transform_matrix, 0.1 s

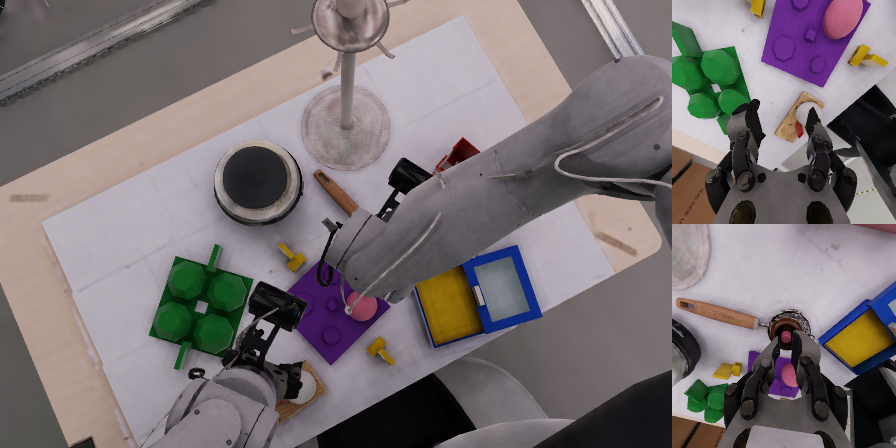R 321 -118 48, 12 -21 -97, -87 -50 0, 15. L 249 107 92, 18 -23 -95, -78 -63 0, 59. Camera 230 20 1024, 16 -8 -98, -46 -89 0
right matrix: 0.480 -0.868 0.124 0.321 -0.842 -0.496 -0.214 -0.118 0.247 -0.001 -0.969 0.048; gripper: 0.015
left matrix: 0.599 -0.779 0.185 0.249 -0.743 -0.627 -0.233 0.107 0.298 0.002 -0.955 0.092; gripper: 0.059

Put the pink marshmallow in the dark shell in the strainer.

right matrix: 0.488 -0.864 0.121 0.319 -0.838 -0.503 -0.210 -0.115 0.242 0.001 -0.970 0.046; gripper: 0.027
left matrix: 0.599 -0.779 0.185 0.249 -0.743 -0.627 -0.233 0.107 0.298 0.003 -0.955 0.092; gripper: 0.060
